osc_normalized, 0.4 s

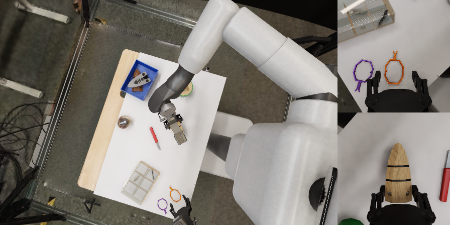R 301 -59 73, -24 25 -94, 73 68 0, 58. L 190 310 68, 50 -44 -74, -66 -75 0, 70. Camera 325 -62 927, 2 -6 -100, -97 -25 -1

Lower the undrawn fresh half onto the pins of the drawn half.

[-0.001, 0.000, -0.055, 0.000, 0.000, 0.000, 0.52, 0.000, 0.000, 0.000, 0.000, 0.000, 0.000, -0.94]
